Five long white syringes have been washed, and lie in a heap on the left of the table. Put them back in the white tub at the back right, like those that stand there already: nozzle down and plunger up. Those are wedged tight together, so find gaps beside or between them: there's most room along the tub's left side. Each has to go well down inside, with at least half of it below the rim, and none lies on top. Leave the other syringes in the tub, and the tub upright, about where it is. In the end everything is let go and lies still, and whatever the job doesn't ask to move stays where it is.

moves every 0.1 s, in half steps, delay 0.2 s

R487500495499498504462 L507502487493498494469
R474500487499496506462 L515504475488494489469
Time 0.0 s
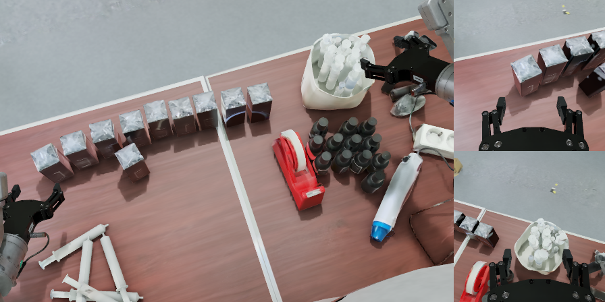C571 R564681356454558568582498557070e588677241 L408718306498559581600499503070e445673182

R454500478497494512474 L522504464482490483479
R441502471497494514492 L526508455475488477495
R436502469496492515500e492502475 L525504457475488477500
R436502469496492515500e498500477 L525504457475486477500
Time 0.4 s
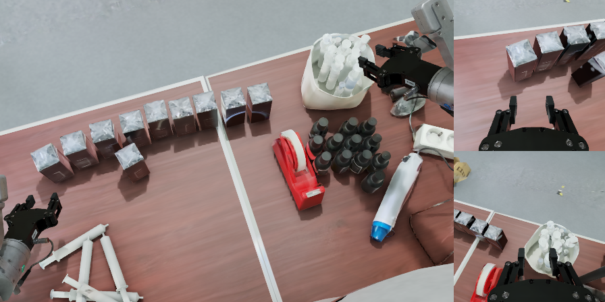C571 R556681353449555565580504560032e586677239 L413720299501570571599488510039e446673181

R442506469497492514500 L527502457474484479500
R438504468496492515500 L524500461474486479500
R438502470496492515500 L526500461474486479500
R438500470497492514500 L519508449467486485500
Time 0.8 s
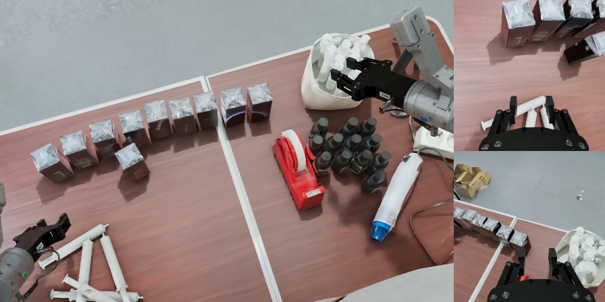C571 R543681347439551561576514564032e583678234 L419721290508581558593473525039e445672181

R438500470497492514500e493500478 L529516435459482483500e405444478
R438500470496492515500e500498477 L534516424454480480500e426456491
R440504468497492514500 L538518417449474483500e451472498
R438502470496492515500 L540516415448472485500e452472502
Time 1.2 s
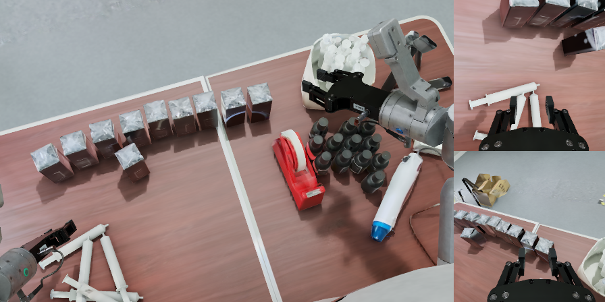C571 R530681341431545556570524568032e578678230 L422721285511588547588469537039e434667179

R438502470496492515500 L542512416451468491500e453468498
R440504470496494515500e505498481 L540512417455466499500e458470495
R438504470496494515500e513498483 L537512427466468510500
R441510466495490511500 L530510446483472518500
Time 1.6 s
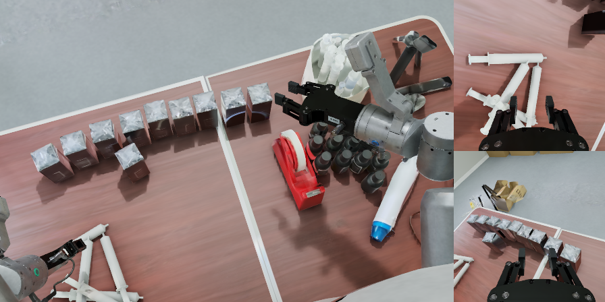C571 R518680336423537552563533570032e575677226 L428724272508597523575478563039e427662178

R438504468495490513500 L532512455493472519500e466462479
R441502471497492514500 L522516454496478522500e460458486
R464502480498496510500e518498494 L518512470498488514500
R471504484496498507500e531500500 L517512475499490512500
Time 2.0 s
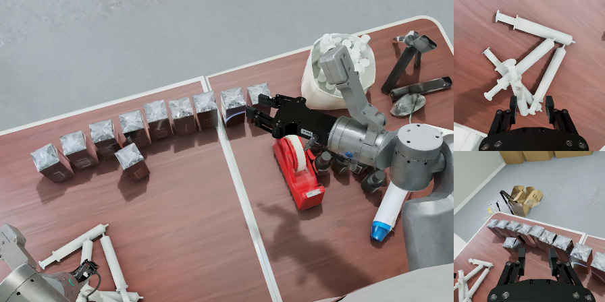C571 R507681330418532547556539573032e576677224 L433726264492598516562492578039e423658176

R473508483499496504500 L514512479503488513500e481484503
R470504482499494506500 L511510480501492511500
R476504488497496505500 L510508484502492509500
R482502491499498506500e527500507 L507506489502494509500
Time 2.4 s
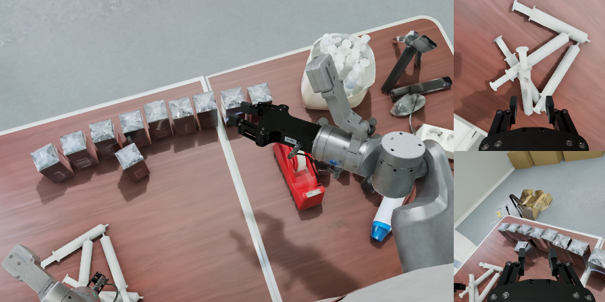C571 R500681327415528544552543574032e579677223 L436729258480597515555498584039e418653176

R485498492e537500509 L507506489500496506500e471480524
R490508491498498500500 L502504492500496506500
R488502491498498501500 L501502494503496505500
R489502493499498504500e519500507 L503504495503496505500
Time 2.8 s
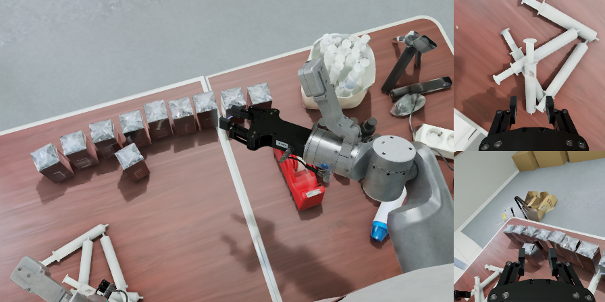C571 R497681325413526543550545574032e582677224 L437730255475596515550500586039e414650179

R487500495e526500511 L506506491501496504500
R493506496 L504504493501496504500e475482535
R495500497
L497498505
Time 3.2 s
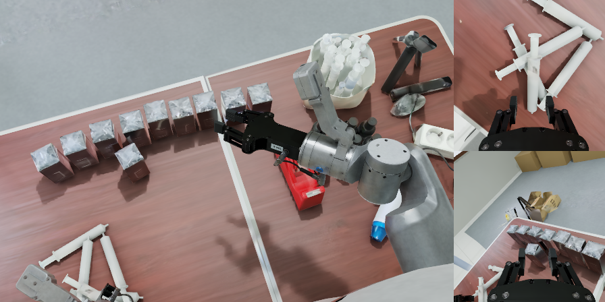C571 R495681324413525542549546574032e584677225 L438732253472595515547500588039e411649182

hold
hold
hold
hold
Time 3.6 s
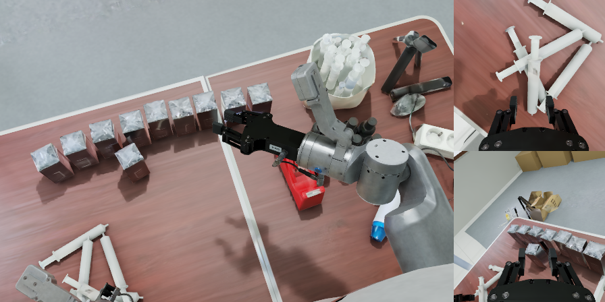C571 R494681324413525542549546574032e584677225 L438731254471594516547500588039e410647184

hold
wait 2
L497512503500500502500
L494522507501502502500
L495530511501504502500
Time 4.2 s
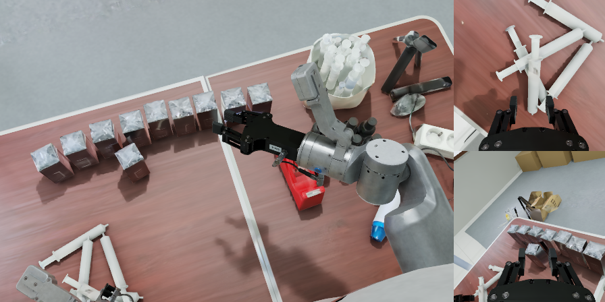C571 R494681324413525542549546574032e584677225 L438732254471594516547500588039e410648184

L494534509501502504500
L494532509
L494528507
L497516505
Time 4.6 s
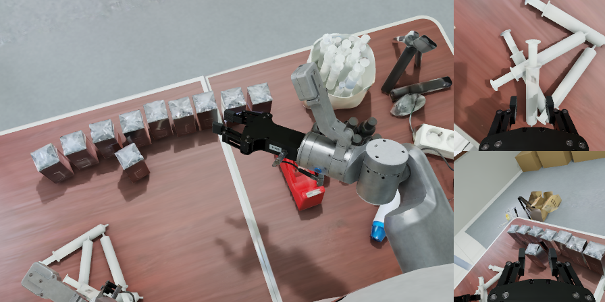C571 R494681324413525542549546574032e584677225 L436739256469593517548500588039e412650185

L497512503e495498511
L495514503e493496513
L491508504
L493508502
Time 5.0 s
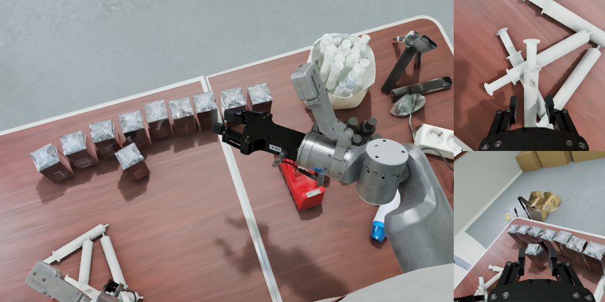C571 R494681324413525542549546574032e584677225 L436742257469593517548500588039e412651187

L495510503
L498510501
L498512501
L498514501
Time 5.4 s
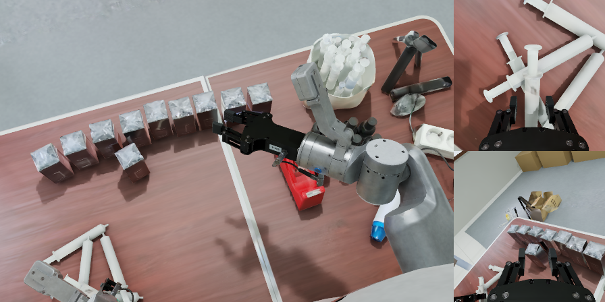C571 R494681324413525542549546574032e584677225 L435744257468593517548500588039e412651187

L498510501
L500504502500502500471
L502500500500502500471e494496507
L500500500500502500482
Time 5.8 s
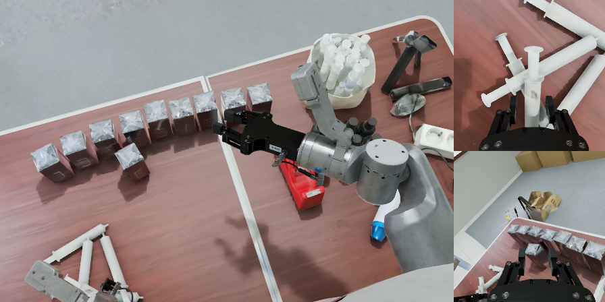C571 R494681324413525542549546574032e584677225 L434746258469593517548500588028e412652188

L498500501500500500492
L498500500500500502492
L500500498500500502492
hold
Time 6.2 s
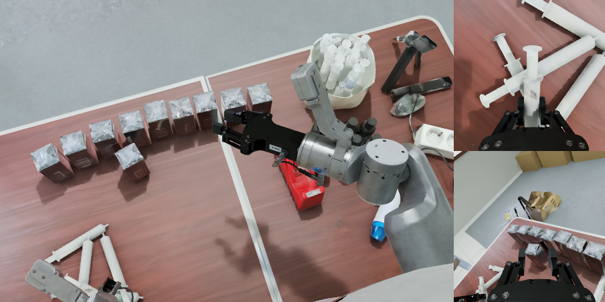C571 R494681324413525542549546574032e584677225 L434746258468593518549500587019e412652188

hold
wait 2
L500484500
L500468500
L502450509502504499490
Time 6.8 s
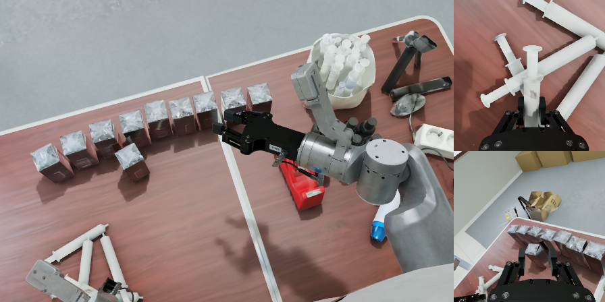C571 R494681324413525542549546574032e584677225 L435745257468593517549501587019e411651188

L506438518503508497490
L514442533505522495490
L524450545508532492490
L527454546508534492490
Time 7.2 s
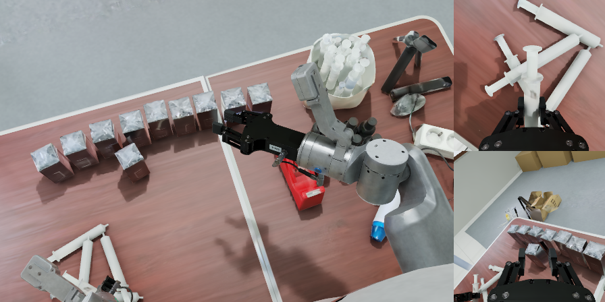C571 R494681324413525542549546574032e584677225 L437736259471594520554499584019e409648188

L525452548510534492490
L527452548510536492490
L523452547512536495490
L525454548514534495490
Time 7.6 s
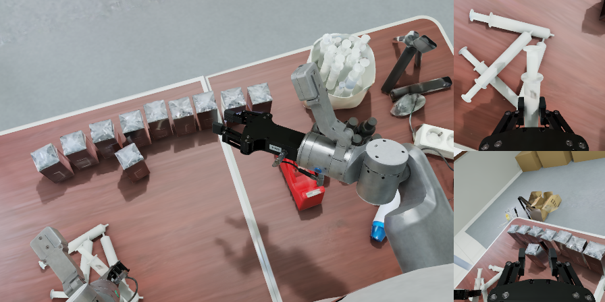C571 R494681324413525542549546574032e584677225 L444726269487594532575489565019e405642189

L527456548516534496490
L528458551517534498490
L529460549517532498490
L531462549517532498490
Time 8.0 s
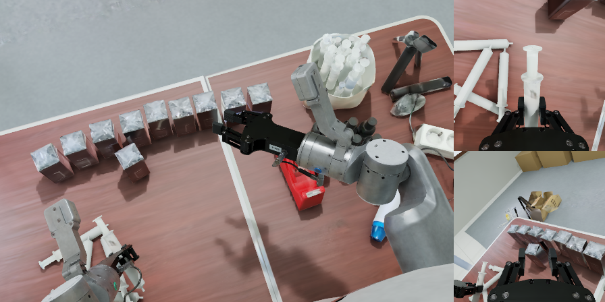C571 R494681324413525542549546574032e584677225 L451717278500590543589480542019e403638191

L530462551518532501490
L532466554520532501490
L534468552520532501490
L534472552522530502490
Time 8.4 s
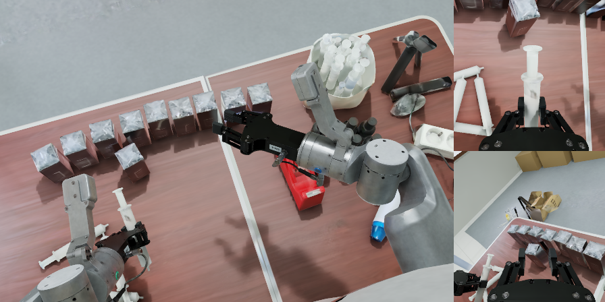C571 R494681324413525542549546574032e584677225 L459710289512584553596476516019e402638193

L536474553522530502490
L537478551522530504490
L536476555524528504490
L538480553526526505490
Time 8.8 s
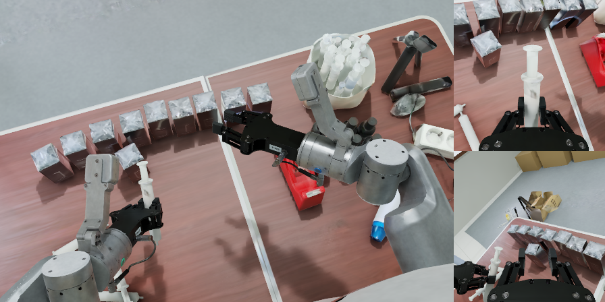C571 R494681324413525542549546574032e584677225 L466705299525574562597477490019e403640197

L538482555526526505490
L540484554528524505490
L534482552528522505490
L525490531516514502490
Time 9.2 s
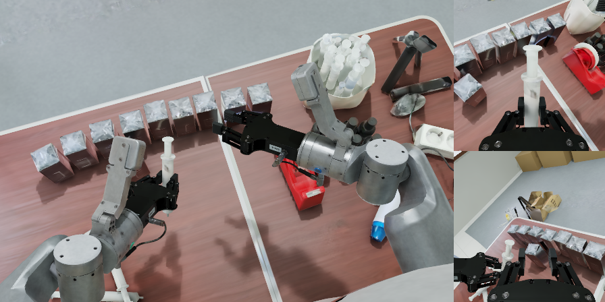C571 R494681324413525542549546574032e584677225 L474701310535562570593485467018e404643202

L515492529514510503490
L519492530515510504490
L518492527514510503490
L517492523512508503490
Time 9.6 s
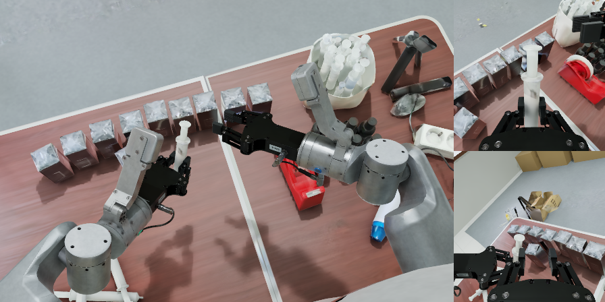C571 R494681324413525542549546574032e584677225 L479699316540555573590492457019e406646206

L510494517508504502490e509512506
L509496513506504501490
L505498512506504501490
L507496514506504501490
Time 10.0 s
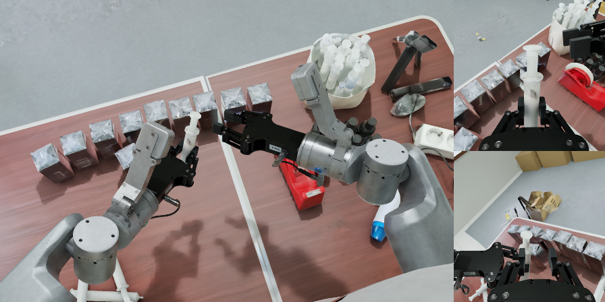C571 R494681324413525542549546574032e584677225 L482698320543551575588496452019e407648208

L507494514508504502490
L509494515508504500490
L506498510
L501498504
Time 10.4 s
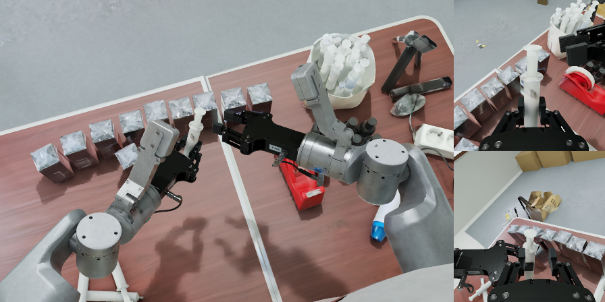C571 R494681324413525542549546574032e584677225 L483697322545548576586499449019e408649209

hold
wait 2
R489502503
R480504507
R462506513500498502500
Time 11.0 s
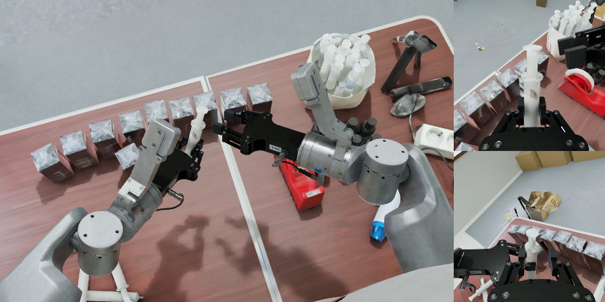C571 R494682324413525542549546574032e584677226 L484697322545547576586499449019e409649210

R448508518e490506541
R455506515e498504541
R468506510500498498500
R484502506499498498473
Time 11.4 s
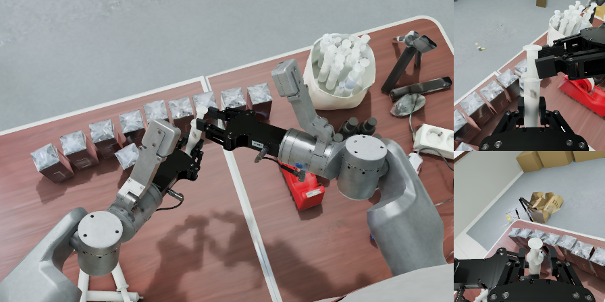C571 R486683327412524541548547574032e582677230 L484697322545547576586500449019e409649210

R493498502500500500473
R498498501500500500485
R498500501500500500495
R498500501500500500495
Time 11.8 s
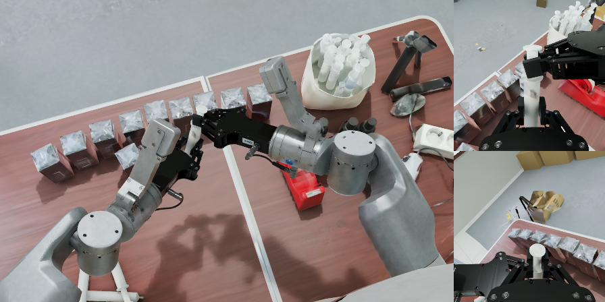C571 R484684327412525541548547574011e581678233 L484697323545547576586500449018e409649210

R498500501500500500495
R500498500 L502500500500500500514
R500498500 L502500500500500500509
L502500500500500500506
hold
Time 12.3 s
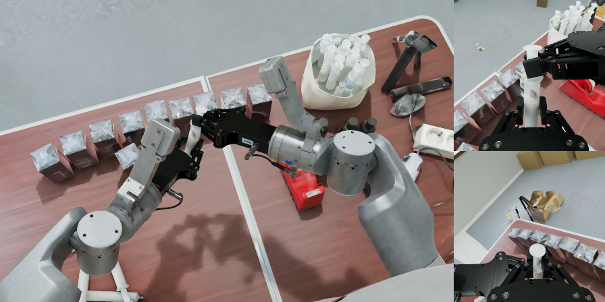C571 R484684327412525541548547574011e581678233 L484697323545547576586500449027e409649210

hold
hold
R505500505500504500490 L493494488500502502511
R508500508500506498490 L484488475500502502511
R517502515501512496490e516498500 L475494469501502504507
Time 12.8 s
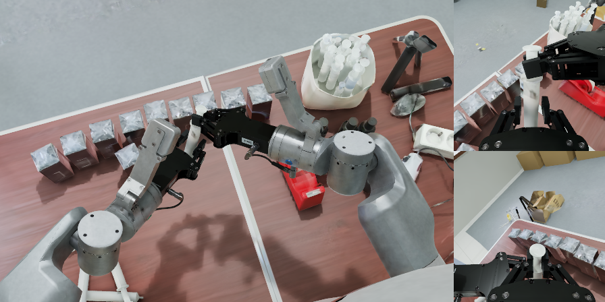C571 R484683328413525541548547574011e582678233 L484697322545547576586500448031e408648209

R526504521501516494490e519498499 L472500466500502506500
R528506522502518492490 L472512466500508516500
R527504523500520492490 L473518470501516527500
R527500523500520492490 L472520474502520533500
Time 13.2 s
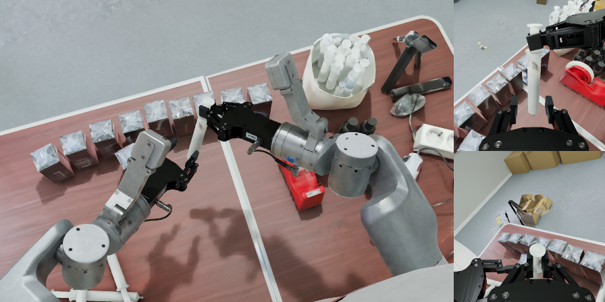C571 R488684332418528550557544569011e583678232 L479696317545549575585504447038e405644205

R529500524502520492490e509500498 L471516478502520533500
R529502524502520492490e514498502 L473516477500520531500
R528504522502518492490 L472516478500520531500
R525502523501520494490 L471518478500522531500
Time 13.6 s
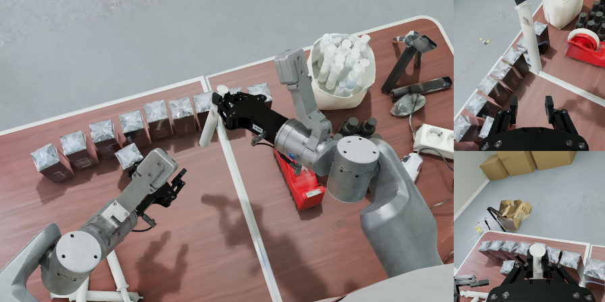C571 R494684338430532563571539559011e581678230 L473701311542559569571525434038e402638203

R525502523501520494490 L473518477500522531500
R525502523500520492490e506500508 L471518476500522531500
R527502523500520492490e511500513 L473518477501524529500
R525498525504518493490 L471518478499526529500
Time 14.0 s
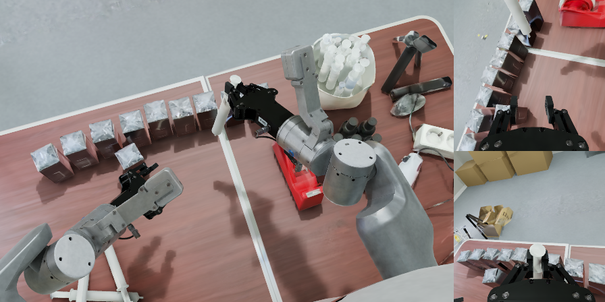C571 R500685343442536574581534547011e580678229 L468705306538568562551540424038e400634203

R527498525504520493490 L473518477499526529500
R525500525502520492490 L470516480499526527500
R525500525501520494490e503502521 L473518477497526526500
R525502525501520494490e510502527 L468518479499526527500
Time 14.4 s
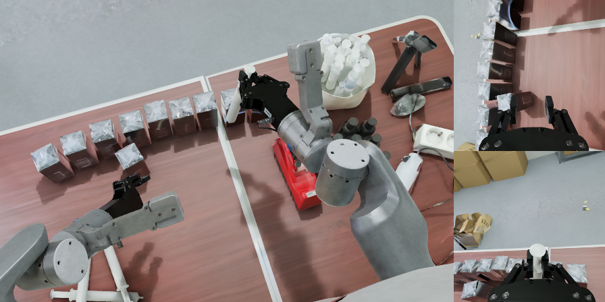C571 R506684349456537582589528535011e579678231 L462709301535576554526548416038e398630203

R527502525502518490490 L471518478498528524500
R524502527502520492490 L469518478496528524500
R524500527502520492490 L471518478496528524500e499498496
R523502524502520492490e500500531 L471518478496530524500e499500496
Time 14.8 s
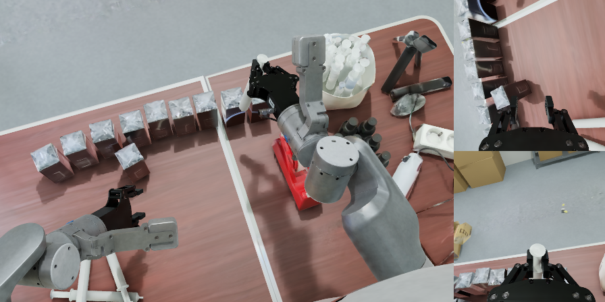C571 R512684354472538588595522521011e578678235 L456713296530583546498549413038e398628203

R525500525501520494490e507500537 L473522475496530522500
R526500527502518492490 L471520476495530521500
R524500527502518492490 L469520476493530521500
R524502527502520492490 L470518480495532519500
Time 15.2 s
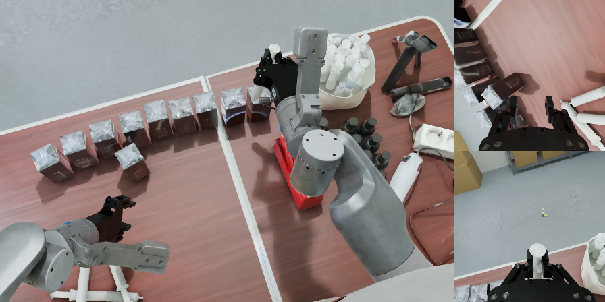C571 R518684360487538592598517507011e576678240 L451717291525589537470544415038e397627204

R526500527502520492490e496496540 L473518477495532519500
R526500527502520492490e503494546 L473518477493532519500
R527498530502520490490 L473520477494534517500
R526500527502520492490 L472520478494534517500
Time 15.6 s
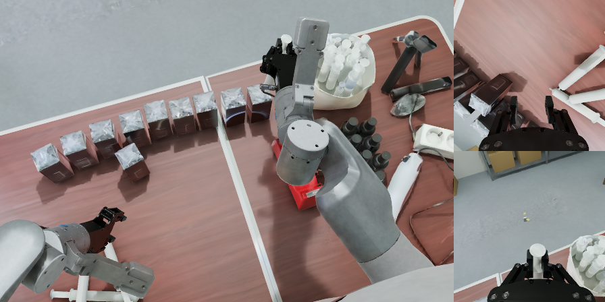C571 R523685364502537593599512494011e573677244 L445720287520593529448536422038e397626204

R526500527502520492490e488492538 L471520476492532516500
R528500528502520492490e491490543 L474518479490534514500
R526498529502520492490 L473518477490534514500
R526500527502520492490 L472518478491534512500
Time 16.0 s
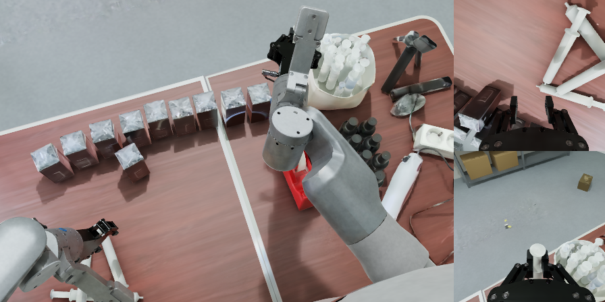C571 R530685370520535592597505477011e570676252 L439725281515597518424523439038e397626206

R526500527502520492490 L473520477491534512500
R528500528502520492490 L474522479491534512500
R528498528502520492490 L477522478489534510500
R528498528502522492490 L476522479487536509500
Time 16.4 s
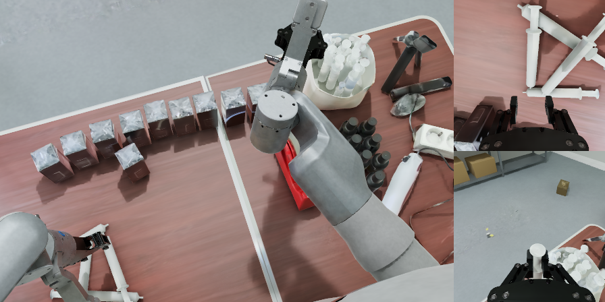C571 R535685376535532588593500463011e565673258 L434729277509599508409511460038e397626209

R526500527502520492490 L476524481487534509500e507516514
R514500516501512496490 L488514491493520504500e505514505
R513500514500510498490 L493514488494516500500
R515500514501510496490 L489516487493520502500
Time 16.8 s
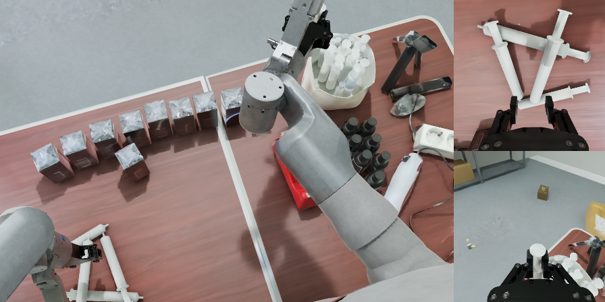C571 R540684380547529583588496452011e560671264 L429732274504600500402504479038e398628212

R515500514501510496490 L489516485493518504500
R512500509500508498490 L493512488493514502500
R509500506500506498490 L492510492496510501500
R507502506 L491508494498508501500
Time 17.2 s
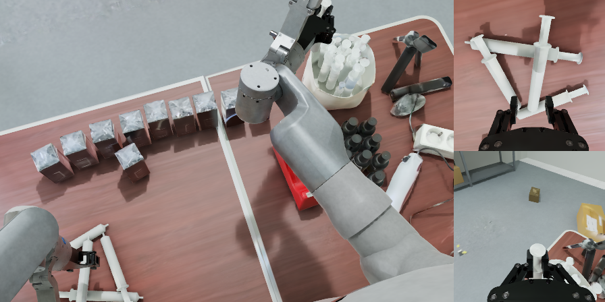C571 R543684382553527580584495446011e558668267 L427735271502600495400502493038e399629213

R505502505 L494508492496508501500
R505502503500504498490 L494508490496508501500e498492514
R507502504 L494508492498508501500e498488514
R503502503 L492504500
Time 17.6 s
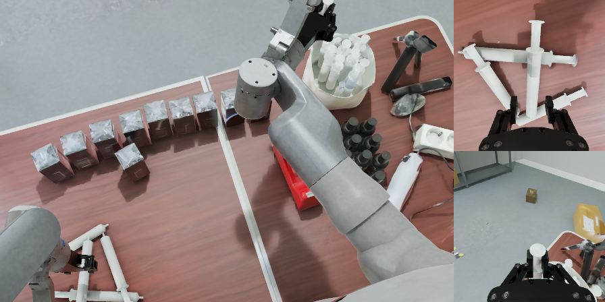C571 R544684383556526579582494444011e557667268 L426737269501600492400501499038e399629214

hold
hold
hold
hold
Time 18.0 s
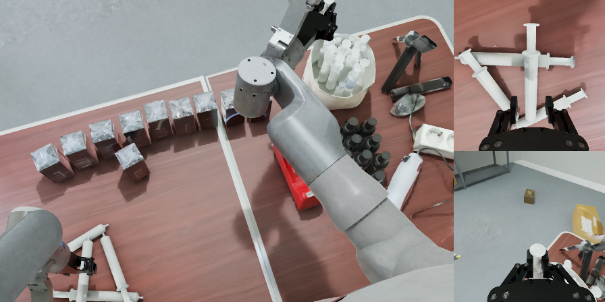C571 R544684384556526578582494443011e557667269 L425738269500600492400500501038e399629216

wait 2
R504512499 L500510498
R506524500 L503522497
R507544498 L503528495
R505556495 L504526493
R506564493 L501522494
R503564495 L501520494e504500516
